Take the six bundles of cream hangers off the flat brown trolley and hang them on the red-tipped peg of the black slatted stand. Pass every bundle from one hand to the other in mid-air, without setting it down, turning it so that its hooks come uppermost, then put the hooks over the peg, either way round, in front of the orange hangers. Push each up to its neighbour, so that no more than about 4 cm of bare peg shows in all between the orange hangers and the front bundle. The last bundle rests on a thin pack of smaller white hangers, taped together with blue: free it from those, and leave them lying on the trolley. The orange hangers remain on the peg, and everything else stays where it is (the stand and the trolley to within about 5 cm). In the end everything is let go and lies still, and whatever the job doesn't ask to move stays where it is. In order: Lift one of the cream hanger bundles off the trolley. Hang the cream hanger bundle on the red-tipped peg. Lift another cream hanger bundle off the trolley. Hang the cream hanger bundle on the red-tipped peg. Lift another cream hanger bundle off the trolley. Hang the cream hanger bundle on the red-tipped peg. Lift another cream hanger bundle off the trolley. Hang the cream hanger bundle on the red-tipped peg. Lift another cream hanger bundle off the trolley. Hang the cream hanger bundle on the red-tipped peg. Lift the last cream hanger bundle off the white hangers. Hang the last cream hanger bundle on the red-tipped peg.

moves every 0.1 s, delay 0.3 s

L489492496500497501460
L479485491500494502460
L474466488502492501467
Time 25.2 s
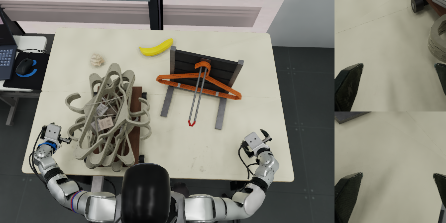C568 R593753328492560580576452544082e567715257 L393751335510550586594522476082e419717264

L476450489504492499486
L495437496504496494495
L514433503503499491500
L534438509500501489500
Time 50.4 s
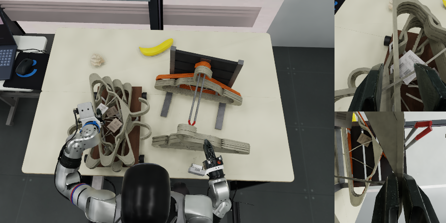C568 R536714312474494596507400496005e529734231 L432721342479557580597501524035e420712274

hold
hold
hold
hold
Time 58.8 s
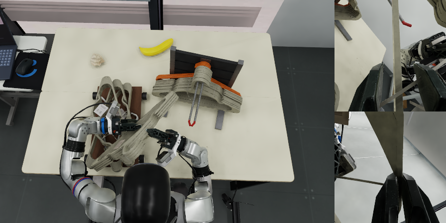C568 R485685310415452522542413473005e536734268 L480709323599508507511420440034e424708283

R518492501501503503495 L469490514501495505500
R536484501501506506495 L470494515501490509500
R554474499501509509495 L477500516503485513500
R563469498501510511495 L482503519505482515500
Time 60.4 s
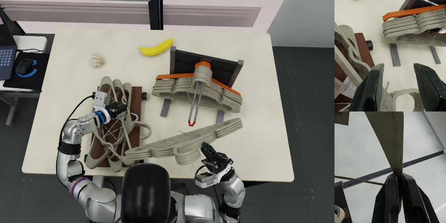C568 R528678299442451565537413467005e549730236 L461719349550551570586461468034e423709282

R512552519483518487495 L490508505501476515500e521519508
R511553519483517486495 L487506503501475516500
R510552518484516488495 L484505499500474517500
R510551517485517490495 L487506495499474516500
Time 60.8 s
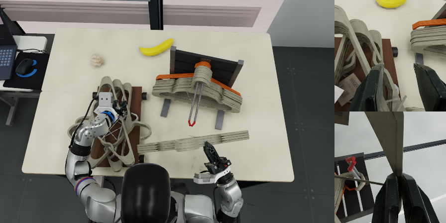C568 R533693305455470584521405478005e542730230 L459723353521555581597476491034e428714284

R507544516488516495495 L490507491498476514500
R502528510493509497495e481504502 L493504493499485509500e513506503
R499514504496503498495e496499497 L496500497500493505500e505503501
R498506500497500498495e507496493 L497498500501498503500e501500501
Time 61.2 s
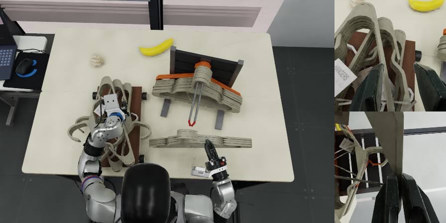C568 R537710312473489596509401491005e534733230 L455726351484557581597495523034e435718286

R500514505496504500495 L498503496499492505500
R500512505497504500495 L498503496499493505500
R499510503497503500495 L499502497499495503500
R499506500 L497499500501498502500
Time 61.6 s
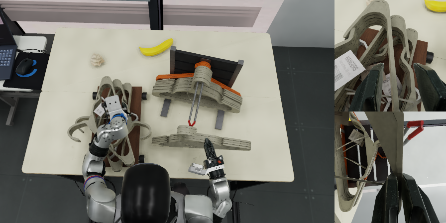C568 R537712313475491597507401493005e531733230 L454726351477557579596498529034e438720286

R499504499
R498503499
R498503499
R498502499
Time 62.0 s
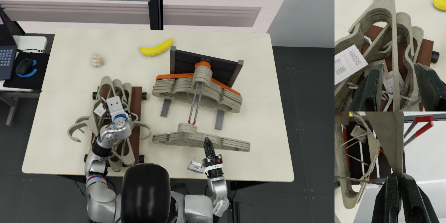C568 R537714314479492597508401493005e529733231 L454727350473557577594500533034e439720287

hold
hold
hold
hold
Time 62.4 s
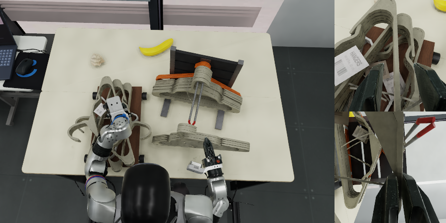C568 R537714314478493597508400495005e529733231 L454727350472556578594501533034e439720287

R504502512
R508504524499501500495
R513509540499503504495
R516515548498504508495
R516523557499504514495
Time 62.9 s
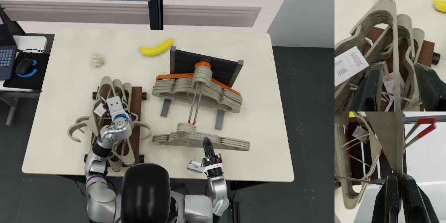C568 R537714317477492597507400494005e531735235 L454727350472556578594501533034e439720287

R515529562499504518495
R511532561500503521495
R507532558501502521495
R503525549502501517495 L500507501495500499500
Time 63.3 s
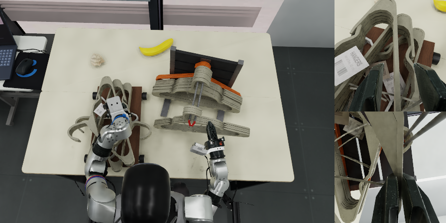C568 R543719336484488598521403492005e534737250 L454727350472556578594501533034e439720287

R502519543501501513495 L499514502491500498500
R501510531501500507495 L499522503490501497500
R502506524 L500525503492501496500
R502502513 L501521503495501497500
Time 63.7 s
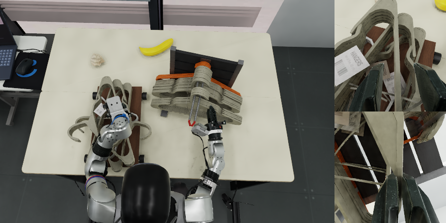C568 R545727354489483598541410489005e535736264 L453729350471559575594502534034e439720287

R502501507 L499517502497500499500
R501501503499500500529 L501509501499500499465
R501501503499500499529 L501504500499500500465
R500499503500500499522 L501501501500500500478
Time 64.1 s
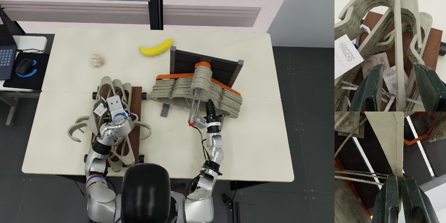C568 R545728359489482598544411488005e537733271 L453736351474566571594502533034e439720287

R499497502500499499505 L501500500500500500495
R499497501 L501500500500500500495
L500500500500500500495
R499497500
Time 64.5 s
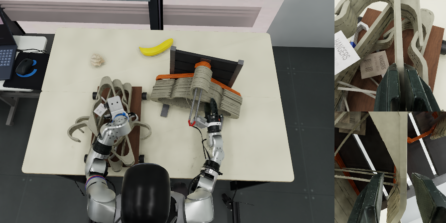C568 R546729360489483598543411489033e537733271 L453737351474566571594501533005e439721286

R496498485 L501490503
R493498470 L500479505
R493490463501496499500 L503469508504504505495
R495479466501493496500 L504466509508508511495
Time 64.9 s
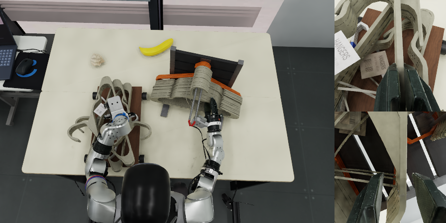C568 R545729359488484598543410490034e537734269 L453737351474566571594502533005e440720287

R497467472502489493500 L508467508512512518495
R499460477503488492500 L514467508514514522495
R500453482503488491500 L520468506515515523495
R500451485503490492500 L523468505515515523495
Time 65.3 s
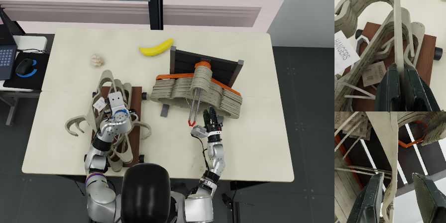C568 R543725347481485597539408494034e537736261 L455727354474559577596509526005e440717290

R497449488503491492500 L525469503515515523495
R495448491503491493500e526486510 L527469502515514524495
R487451493501490493500e524485514 L528470500516514524495
R480455495500489493500 L528471499516513523495
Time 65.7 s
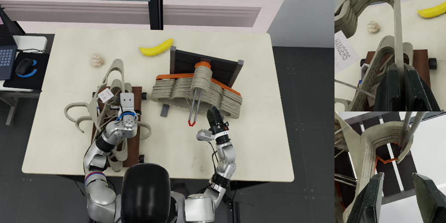C568 R542705341465485592526404494034e545733262 L465717355478536591594534509005e441713292

R469462497499488494500 L529473497517513522495
R463468499497488493500 L527474497517513522495
R454476500496487494500 L526477495518513522495
R450480501495487493500 L524479494519512522495e500492503
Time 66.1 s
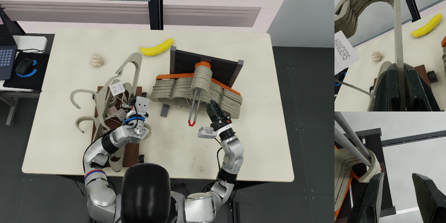C568 R535690340452486587517402494034e550728268 L474710354487517598584554502005e442710294

R446487500494487493500 L524483492520512521495
R445489500494487493500 L523484492521512520495
R444494499494488494500 L521485491522513519495
R444496499494489494500 L521487490521514518495
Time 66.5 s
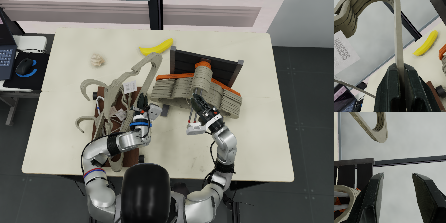C568 R514679339435494576507400498034e549722280 L484706351504495600565576501005e441707296

R448498498494490494500 L519489489520513517495
R453498498494492494500 L518490488519513515495
R473502501495496496500 L511491493513508509495
R490504504496500498500 L504491497508503504495
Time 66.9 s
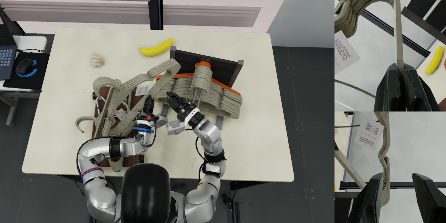C568 R496675336424501565500400501034e545717288 L491704348522479595550586508005e440704296

R502504506497503500500 L500491500505500500495
R503502506498503501500 L499489501504499499495
R503500506499502501500 L499489501504499499495
R503500505 L498489502504499498495
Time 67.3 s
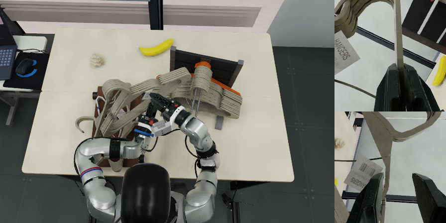C568 R488676335421507561495400505034e541714292 L493705346531473591543590511005e439703297

R503500504 L499490501504500498495
R503499502 L499492501503500499495
R502499502 L498496501
R501500501 L498498501
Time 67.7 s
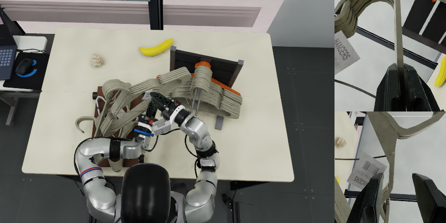C568 R489676336422507562496400505034e541714292 L494703346531471591544589513005e439702297

hold
hold
hold
R494501506
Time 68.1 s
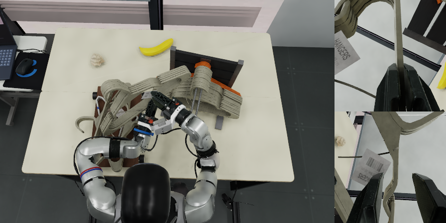C568 R489676337422507562496400506034e541714292 L493702346531470590544589515005e439702297

R489502511500501501500
R482504517
R479504518
R482503516
R486503512
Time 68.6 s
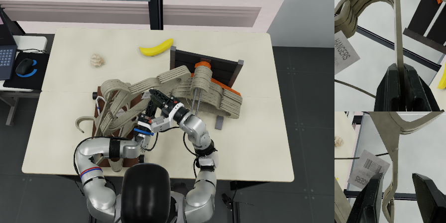C568 R485676341423505563498400506034e538713293 L493702346531470590544589515005e439702297

R493502506500500499466
R496501502500499500466
R498500500500499500480
R498500499500499500495
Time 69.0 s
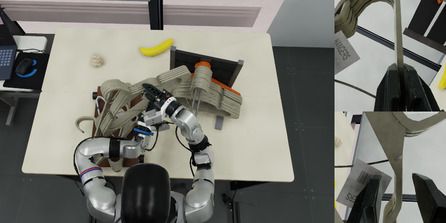C568 R481677345423506563498400506013e536712295 L493702347531470590544589515005e439702297

hold
R498500499
R498500499 L501500500500500499531
R498500499 L501500500500500499531
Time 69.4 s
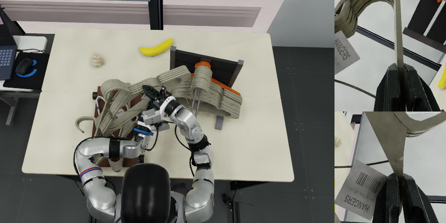C568 R481677345423506563498400506004e536712295 L493702347531470590543589515005e439702297

R499498499 L500502500499500500523
R501496499 L499505500498500501505
R501496499 L500505500
R501496499 L500504500
R501498500 L500504500
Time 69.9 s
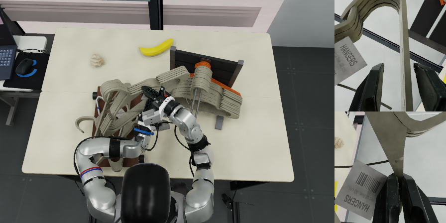C568 R481678345423507563496400507004e536712295 L493701346531468590545588516035e439702297

L502505485
L505506471
R508492497505501506496 L507507466497500496500
R516485494510501512496 L506506471495500493500
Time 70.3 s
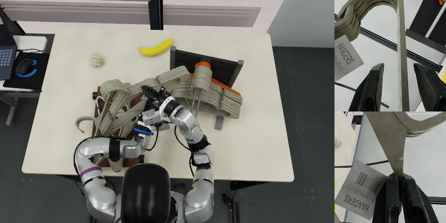C568 R481677345423506563497400506004e536712294 L493702345531470590544589515035e440703296

R527478487516501518496 L500512483490498490500
R533474481519501521496 L495517491488497489500
R542475470520501523496 L486525499483494488500
R547476462520501523496 L480531503481492488500
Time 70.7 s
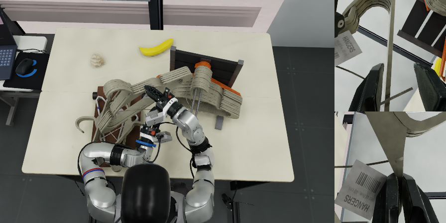C568 R486674343424491564509400497005e537716291 L495706335529475592549587508035e441710294

R550481453517499522496 L474532506479491486500e491522480
R551484447515498521496 L470531508479490486500e488519479
R550492442512497518496 L465526509480490485500
R549497439510497516496 L463521509482491485500
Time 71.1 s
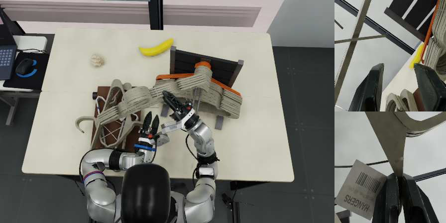C568 R505667331434455561538411475005e542727278 L488719336516497599562578492035e438717288

R543505438506500511496 L459520508481492482500
R540511439502502508496 L457518506481492480500
R532521449495507501496e502503427 L454514504482493478500
R527528459490510496496e497495427 L454510502482494477500
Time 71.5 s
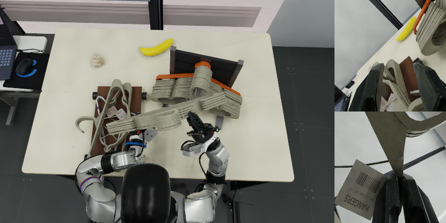C568 R521667314444440557552421468005e544733262 L475727339506517598573566485035e432719282

R520535476485513491496 L456504500485496477500
R516538488484515489496 L461500498488497478500
R513544501482515486496 L465498495490498480500
R512549508481516484496 L468497494492498482500
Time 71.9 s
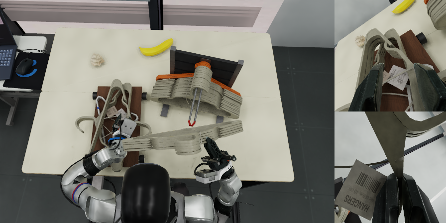C568 R532677300452448571546416470005e543734240 L458732340503538592588543479035e422715273

R513559517480516484496 L467499491492498483500
R515565521480518485496 L466500490491497483500
R511567524481516490496 L465502488491497483500
R503546516487509494496e483503500 L479499493495498488500e496493484
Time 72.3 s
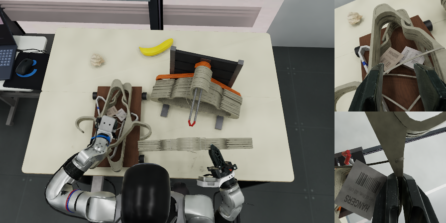C568 R538694303464474589524405482005e536733232 L443734336510551586596519478035e414708262

R498524507493502497496e496498494 L491496498499499494500e499499493
R495508501497498498496e506494489 L499495502e500502499
R496505499e506494489 L498499500e500499499
R498524508495504500496 L486504493497498495500
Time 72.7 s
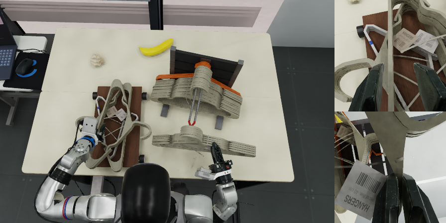C568 R542708308474487596516402491005e531734232 L436734334514555583598505480035e412704257

R498523508495504500496 L486504493497498495500
R498518506495502500496 L490501496498498496500
R496505500 L499496502
R496502499 L499498500
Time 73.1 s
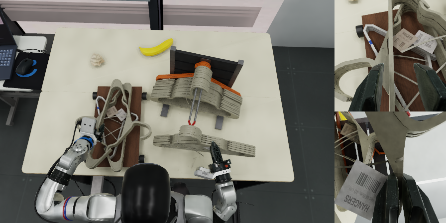C568 R542712310479490597516402493005e531734231 L433736332514557581598502481035e412704256

R497502499
R497502499
R497501499
R498500499
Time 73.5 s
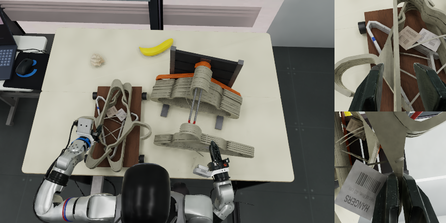C568 R542713310478492597515401495005e529734232 L433735333515556581598501481035e411704255

hold
hold
hold
hold
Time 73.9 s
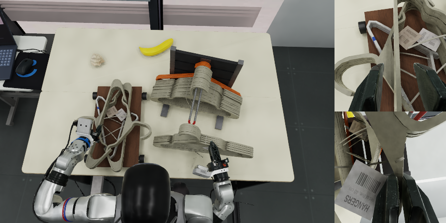C568 R541714310477493597515401496004e529734231 L433735332515557581598500481035e411703255

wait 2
R504502511500501500496
R507503522
R511510537499503502496
R514517544498504504496
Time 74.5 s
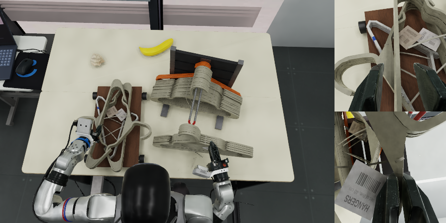C568 R541713311476491597515401495004e530734234 L433735332515557581598500481035e411703255

R511526552498504510496
R508533556499503514496
R502536554499502517496
R497536550500501517496
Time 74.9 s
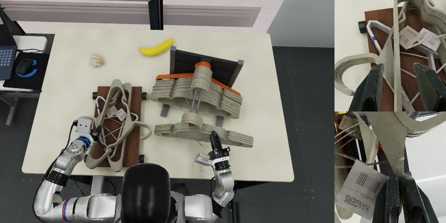C568 R545715325480487597520402492004e532737245 L433735332515557581598500481035e411703255

R495528542500500513496 L501507501496500501500
R495521538500500510496 L501514502492501502500
R497512529500499504496 L501523501490501502500
R499507523 L500530499490500502500
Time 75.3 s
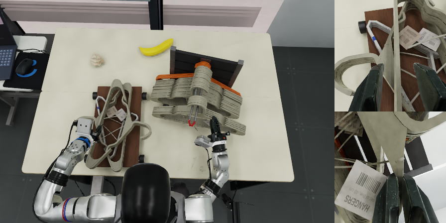C568 R546726344486482597542410489004e533737258 L433735333516558580598500481035e412704256

R498504513 L500527499493500501500
R498502507 L500521499496500502500
R498501503499500499530 L499512499498500501465
R498500503499500499530 L501505500499500501465
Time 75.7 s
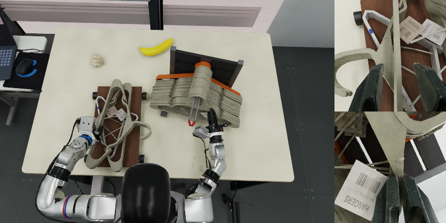C568 R546728350486481597545411489004e534736264 L433742334515565575598500481035e412705259

R498500502499499499522 L501501501500500501478
R497500502499499499505 L502501501500501500495
R498500501 L502501501500501500495
L501501501500500500495
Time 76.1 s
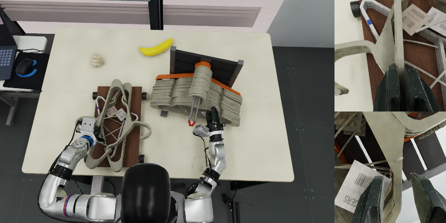C568 R546728350487481597545411489033e534736265 L433745333514566573598500481005e413706260

hold
R496500485 L501490502
R493500470 L501480504
R489492457505493499500 L505469505500505493495
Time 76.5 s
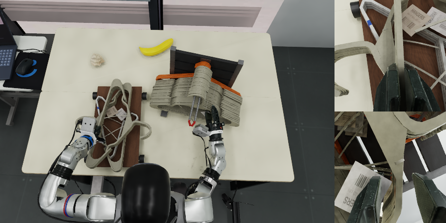C568 R546729350486482597544411490033e533737262 L433745334514566573598501481005e413705260

R487481453510485496500 L509461508501509486495
R482472454513480496500 L519460504500513479495
R479467455515479497500 L526463500499515476495
R478462457517481498500 L533466494498517475495
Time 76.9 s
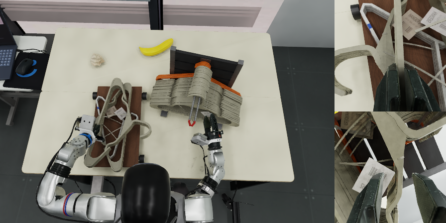C568 R542727336476479595541409491033e533738254 L434737334524567570596492474005e412702262

R477462458517481498500 L535466492498517475495
R475463462516482499500 L536466489498517475495
R473464465515482499500 L536466488499518474495
R469466472514482499500 L535467486499518474495
